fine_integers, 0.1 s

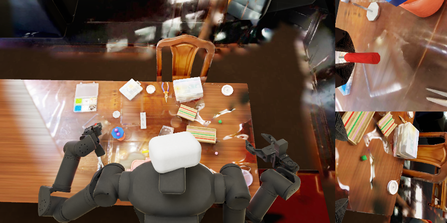R 269 -445 232, 75 31 -58, 38 -93 -1, 92. L 359 472 103, 52 23 -82, -40 92 0, 16. Camera -5 8 1345, 35 1 -94, 2 -100 -1
26923,-44522,23180,-25914,-4986,-13297,9240,35868,47247,10263,-5238,24871,1630,1563

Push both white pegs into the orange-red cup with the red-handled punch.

26923,-44522,23180,-25914,-4986,-13297,9240,35304,44838,14750,-5216,24789,1639,0
